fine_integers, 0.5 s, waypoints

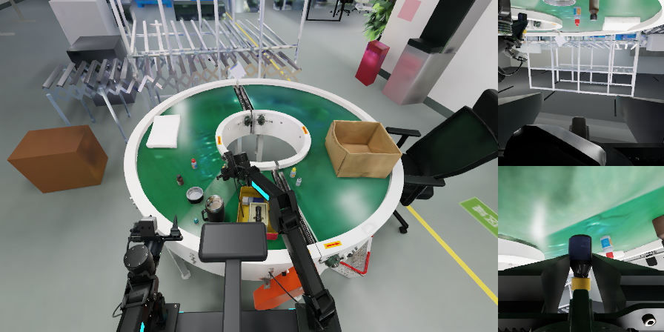R 602 82 73, 56 57 -60, -58 79 21, 24. L 266 268 199, 100 1 -6, -1 100 -1, 82. Camera -124 -8 870, 69 -3 -72, -1 -100 3
60188,8181,7269,-6020,21930,5736,2403,26634,26781,19901,-202,16293,-15,8214

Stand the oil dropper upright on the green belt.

59993,11573,4210,-8794,20275,4626,1098,26594,26780,19938,-224,16328,-45,8342
